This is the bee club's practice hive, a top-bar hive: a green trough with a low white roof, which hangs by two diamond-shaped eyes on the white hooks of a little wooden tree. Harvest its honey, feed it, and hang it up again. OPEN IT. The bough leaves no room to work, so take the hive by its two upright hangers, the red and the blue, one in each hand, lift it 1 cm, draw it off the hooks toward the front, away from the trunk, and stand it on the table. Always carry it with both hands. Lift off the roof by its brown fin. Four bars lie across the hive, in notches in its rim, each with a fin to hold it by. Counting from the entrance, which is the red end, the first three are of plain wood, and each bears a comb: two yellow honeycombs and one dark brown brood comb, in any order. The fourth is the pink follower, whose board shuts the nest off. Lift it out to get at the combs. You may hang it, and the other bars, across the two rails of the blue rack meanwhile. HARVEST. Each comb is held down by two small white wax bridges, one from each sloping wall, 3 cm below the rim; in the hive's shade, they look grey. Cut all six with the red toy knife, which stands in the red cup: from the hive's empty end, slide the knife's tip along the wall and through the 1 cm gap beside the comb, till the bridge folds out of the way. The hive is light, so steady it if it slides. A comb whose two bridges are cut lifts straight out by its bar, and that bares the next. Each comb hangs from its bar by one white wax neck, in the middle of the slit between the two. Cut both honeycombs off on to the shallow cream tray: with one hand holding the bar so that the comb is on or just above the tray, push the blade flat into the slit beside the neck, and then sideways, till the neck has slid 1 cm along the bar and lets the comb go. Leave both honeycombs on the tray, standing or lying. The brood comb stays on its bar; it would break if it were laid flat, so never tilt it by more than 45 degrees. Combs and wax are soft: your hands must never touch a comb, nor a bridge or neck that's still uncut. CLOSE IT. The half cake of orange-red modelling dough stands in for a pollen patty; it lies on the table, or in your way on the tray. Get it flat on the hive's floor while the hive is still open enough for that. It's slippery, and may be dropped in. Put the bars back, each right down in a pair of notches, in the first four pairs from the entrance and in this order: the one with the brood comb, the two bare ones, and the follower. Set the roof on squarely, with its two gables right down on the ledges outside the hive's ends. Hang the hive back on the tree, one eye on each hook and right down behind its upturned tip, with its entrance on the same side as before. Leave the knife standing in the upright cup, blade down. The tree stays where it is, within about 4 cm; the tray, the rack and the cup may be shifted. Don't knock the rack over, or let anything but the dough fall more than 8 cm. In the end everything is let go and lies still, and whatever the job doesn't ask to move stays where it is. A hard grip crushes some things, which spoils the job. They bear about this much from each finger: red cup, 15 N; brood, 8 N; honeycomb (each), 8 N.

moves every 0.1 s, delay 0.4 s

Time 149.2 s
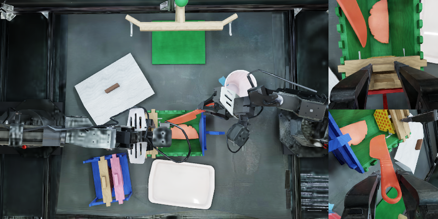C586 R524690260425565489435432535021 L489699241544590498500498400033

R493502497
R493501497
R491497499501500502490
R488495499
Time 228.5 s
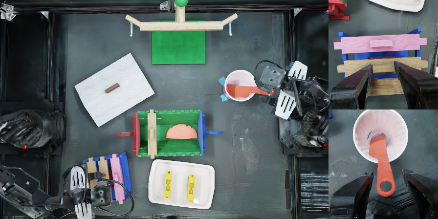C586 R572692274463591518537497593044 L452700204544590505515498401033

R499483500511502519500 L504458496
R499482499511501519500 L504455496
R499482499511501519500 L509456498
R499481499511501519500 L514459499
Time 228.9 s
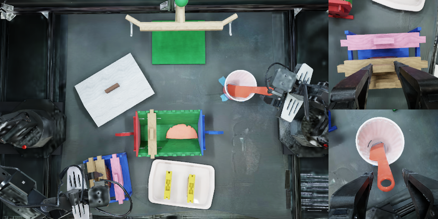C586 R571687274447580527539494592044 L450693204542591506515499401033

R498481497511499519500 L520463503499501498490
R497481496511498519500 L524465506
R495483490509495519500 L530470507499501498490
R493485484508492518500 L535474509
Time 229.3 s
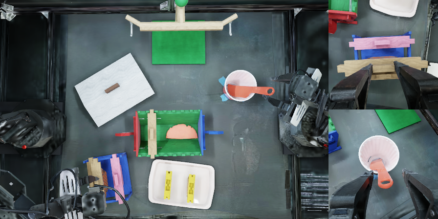C586 R571681274431562538542492590044 L452681204542591505514499401033

R491487479506489518500 L537478511498501499490
R490487477505488518500 L538479514498502498490
R489488474504486517500 L536481516498502498490
R488490471503485516500 L536482517498502497490
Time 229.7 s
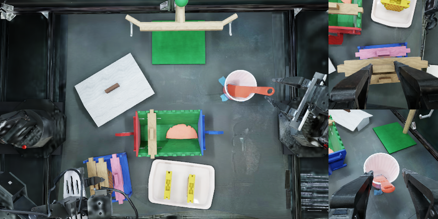C586 R569675271417539539539491592044 L460673206542590505512500401033

R486493467501483513500 L530488523499502498490
R485495465499482511500 L525493528499502498490
R482504465497482505500 L520495530498501497490
R480515467497483499500 L517497530498501497490
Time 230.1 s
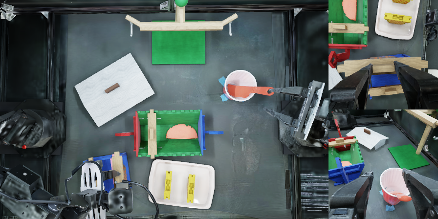C586 R565671262405519525525494597044 L471670212542591503508500400033

R483517475497488497500 L511499523
R485525484498493493500 L506501522
R485533490498496490500 L503503523499501498490
R486536492498497489500 L502503524
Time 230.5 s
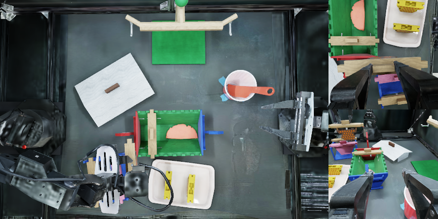C586 R560670251401510506505498600044 L477670220542591502506499400033

R486538495499499488500 L502503525499501497490
R487539497500501487500 L502504522
R489538499500502488500 L503503520
R493525499500501492500 L502500514
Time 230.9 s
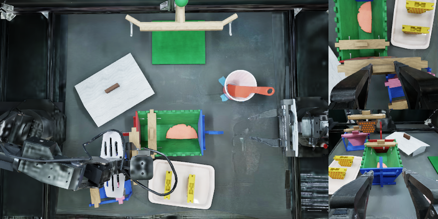C586 R555679245402518496496500600044 L479673228542591501504499400033

R494520500500501494500 L502500512500500498490
R494518500501501495500 L502499510
R494517501501501495500 L502499510
R495514499501501496500 L502499509
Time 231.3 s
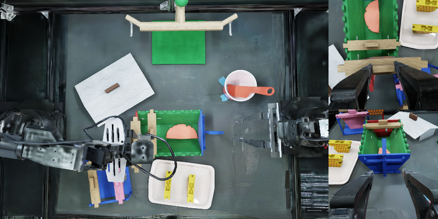C586 R551691243405532495495502600044 L479677235542591500503499400033

R495510500501501497500 L502498508499500498490
R494506499 L503497507
R494504500500501499500 L503496507
R494504500500501499500 L502497507
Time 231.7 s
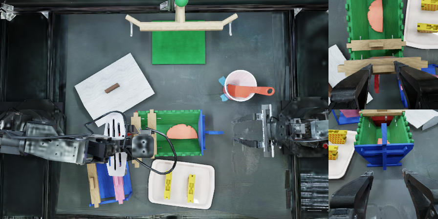C586 R549698243408539496497501600044 L479679238542591500503499400033

R494504499500500499500 L502498506
R495503500 L502497506
R496500500 L503496504
R497498501 L503495504
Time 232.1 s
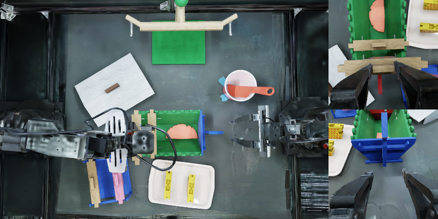C586 R548702243410543497497501600044 L479680239542591500502499400033

R497496502 L503494503
R497496502 L503494503
R497496502 L502495503
R499498502 L502495502
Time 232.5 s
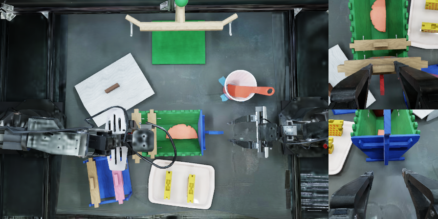C586 R548704242410544497497501600044 L479681240542591500502498400033

R499498501 L502495501
R499498501 L501496500
L501496500
L502497500
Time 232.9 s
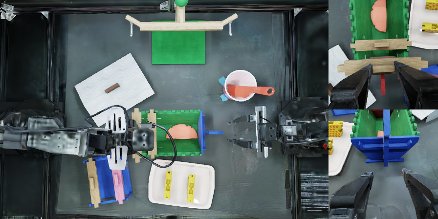C586 R547704242410544497497501600044 L479680241543591500503498400033

L501498500
hold
hold
hold
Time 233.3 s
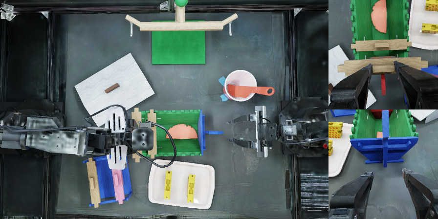C586 R547703242410543497497501600044 L479680241543590500503498400033

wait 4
L501501500500501498490
L502502500500501497490
L501507501
L499511501
L497512501
L496513500
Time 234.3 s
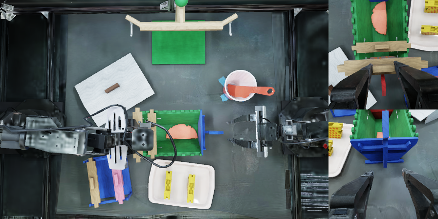C586 R547703242410543497497501600044 L480679241545589499502498400033

L496516500
L496516500
L496516500
L496516501
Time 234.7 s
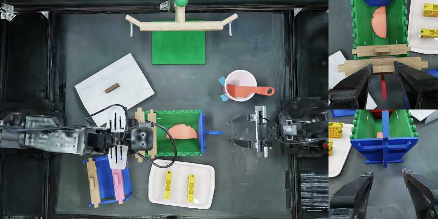C586 R547703242410543497497501600044 L481679241548588499501498400033

L496515500
L496516500
L497516501
L497515501
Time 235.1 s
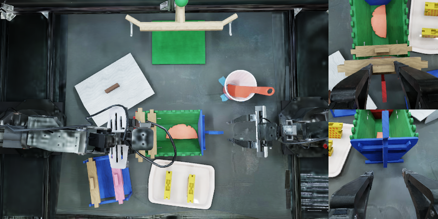C586 R547703242410543497497501600044 L481682241548588499501498400033

L496515501
L496517501
L496515500
L497515500
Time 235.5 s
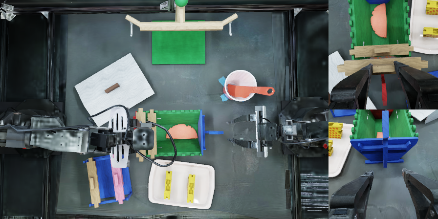C586 R547703242410543497497501600044 L481684241548588499501498400033

L496517500
L496515500
L496515500
L496516500
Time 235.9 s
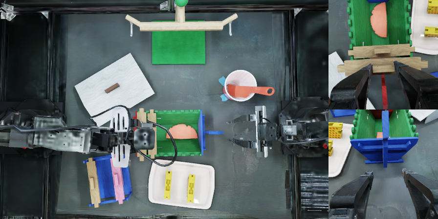C586 R547703242410543497497501600044 L482686241548588499501498400033

L496516501
L496516501
L496515500
L495516501
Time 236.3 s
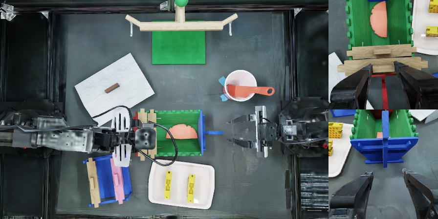C586 R547703242410543497497501600044 L482689241548588499501499400033

L495516501
L495517501
L495515500
L495512500
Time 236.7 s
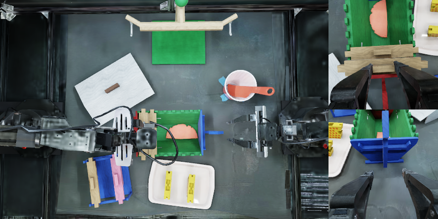C586 R547703242410543497497501600044 L482691241548588499501499400033

L495510500
L495509500
L495509500
L495509500
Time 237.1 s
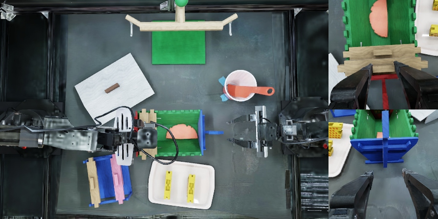C586 R547703242410543497497501600044 L483693241548588499501499400033

L496506500
L497503500
L498502500
hold
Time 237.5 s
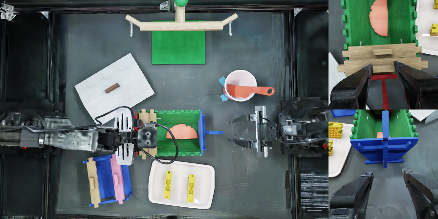C586 R547703242410543497497501600044 L482694241547588499501499400033

hold
hold
L500502500
L499505499
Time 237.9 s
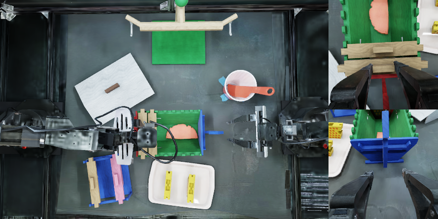C586 R547703242410543497497501600044 L481696241546589499501498400033

L500506500
L501506500
L501507499
L500507500
L500507500
L500507500
L499505500
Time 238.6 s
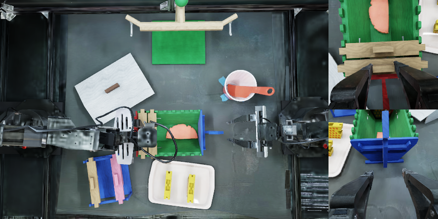C586 R547703242410543497497501600044 L481698241546589499502498400033

L499502500
L500500500
L500500500
hold
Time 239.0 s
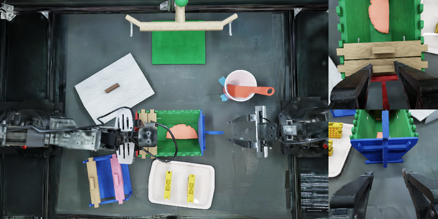C586 R547703242410543497497501600044 L482700241546589499502498400033

hold
L500500500500500500517
L500500500500500500517
L500500500500500500515
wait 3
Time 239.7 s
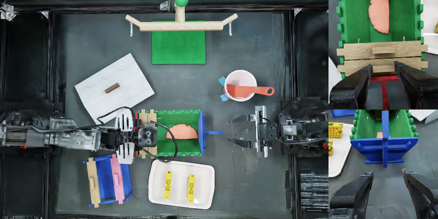C586 R547703242410543497497501600044 L482700241546589499502498400040

hold
L499481496
L498463493
L498458480500499498500
L496464469499498498500
L494471462
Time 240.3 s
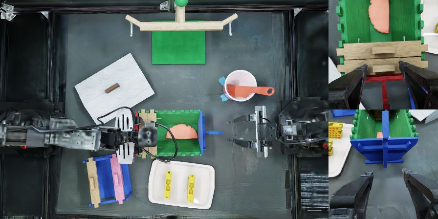C586 R547703242410543497497501600044 L481699241545589500502498400049

L496478472
L489485475501500499500
L482488474500498499500
L477488468500498499500
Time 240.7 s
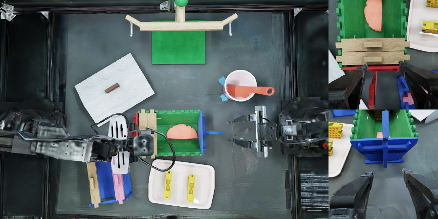C586 R547703242410543497497501600044 L479689235544590500505498400049

L481493477
L477499481
L472502483501499500500
L466503478501499500500
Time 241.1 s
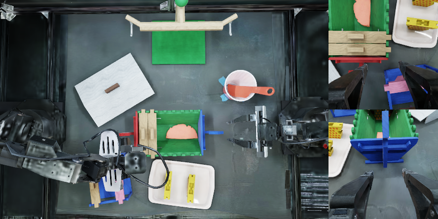C586 R547703242410543497497501600044 L473684223545589501508497400049

L474502483
L474503484501499500500
L471503484
L467504480501499500500
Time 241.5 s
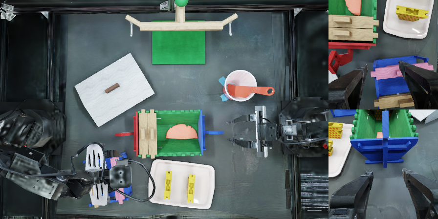C586 R547703242410543497497501600044 L464685216544590501510497401049

L474503484
L479505489
L483507491502499501500
L484507492
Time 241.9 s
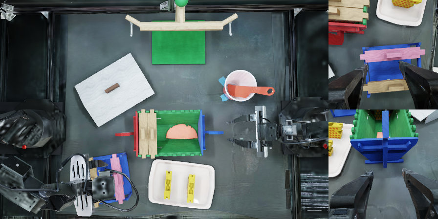C586 R547703242410543497497501600044 L454686210544590502513496401049

L487507493
L489506495
L492505496
L492505496
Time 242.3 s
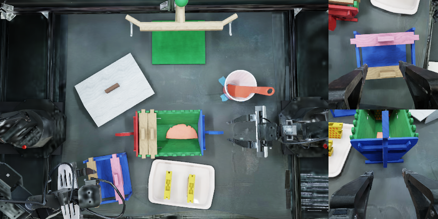C586 R547703242410543497497501600044 L447687205543590503514496401049

L493505497
L493505497501500500500
L493505497
L496503498
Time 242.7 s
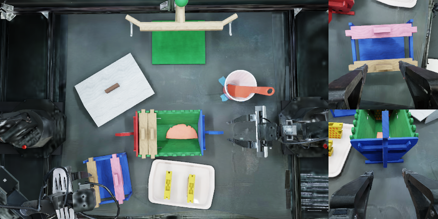C586 R547703242410543497497501600044 L444688204543590503514497401049

L498502500
L499502501
L500502501
hold
